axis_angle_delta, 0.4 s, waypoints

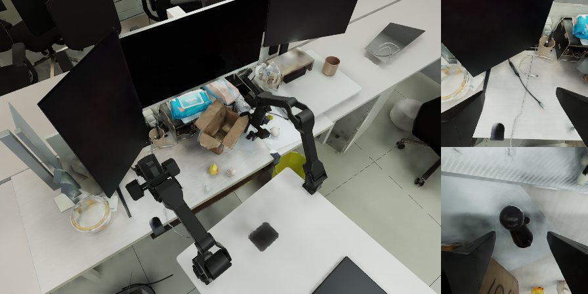R 401 -273 24, 1 34 -94, -100 7 2, 62. L 352 298 300, 75 -3 -66, -2 -100 2, 85. Camera -224 422 1230, 45 -36 -82, -62 -78 0

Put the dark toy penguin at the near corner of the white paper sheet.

right position: 0.0 0.3 -0.6; rotation: 0.28 0.79 0.55 0.4; gripper: 6.2
left position: 0.0 0.0 0.0
